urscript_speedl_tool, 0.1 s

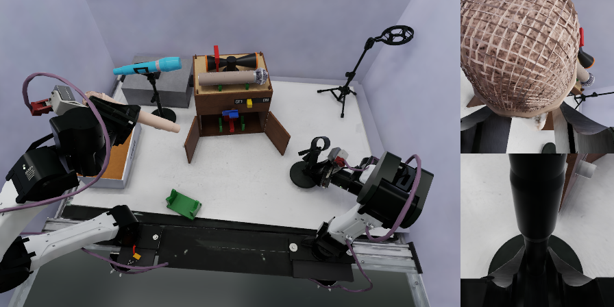R 291 775 430, -80 15 58, 58 -6 81, 17. L -234 472 412, -3 20 98, 61 -77 18, 33. Camera 849, 2 85 53, 100 -2 0

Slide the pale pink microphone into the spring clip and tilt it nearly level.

speedl(in_tool([-0.001, 0.004, -0.002, 0.00, 0.00, 0.00]), a=5) # right
rq_move(255) # right
speedl(in_tool([0.000, 0.000, 0.000, 0.00, 0.00, 0.00]), a=5) # left
rq_move(255) # left
